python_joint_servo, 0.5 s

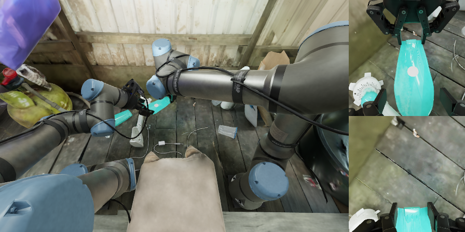R joints -35 -103 -101 -67 85 109, 444 16 164, 7 -10 -99, -81 -58 0, 52. L joints -79 -67 -149 -34 56 58, 371 120 175, 39 -52 -76, -81 -59 -2, 87. Camera -118 0 765, 59 -2 -81, -1 -100 1
right.servo_j([-0.616, -1.792, -1.760, -1.177, 1.481, 1.906])
right.gripper.move(0.052)
left.servo_j([-1.385, -1.171, -2.595, -0.585, 0.978, 1.015])
left.gripper.move(0.087)

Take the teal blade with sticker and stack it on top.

right.servo_j([-0.616, -1.792, -1.761, -1.177, 1.479, 1.907])
right.gripper.move(0.039)
left.servo_j([-1.461, -1.304, -2.597, -0.406, 1.007, 0.929])
left.gripper.move(0.060)
